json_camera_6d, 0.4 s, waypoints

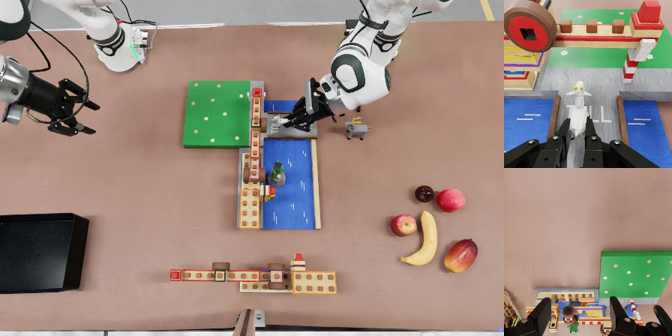R -427 -130 810, 49 28 83, 0 -95 32, 68. L 128 -166 1082, -71 24 66, 0 -94 34, 19. Camera 1047, -2 -33 -94
{"right": {"position": [-0.427, -0.130, 0.810], "rotation": [-0.872, 0.159, 0.464, -0.002, -0.947, 0.321], "gripper": 0.068}, "left": {"position": [0.128, -0.166, 1.082], "rotation": [-0.700, -0.244, -0.671, 0.002, -0.940, 0.341], "gripper": 0.019}}

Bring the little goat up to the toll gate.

{"right": {"position": [-0.427, -0.130, 0.811], "rotation": [-0.872, 0.159, 0.463, -0.002, -0.947, 0.321], "gripper": 0.068}, "left": {"position": [0.129, -0.158, 1.098], "rotation": [-0.703, -0.236, -0.671, -0.001, -0.943, 0.332], "gripper": 0.000}}
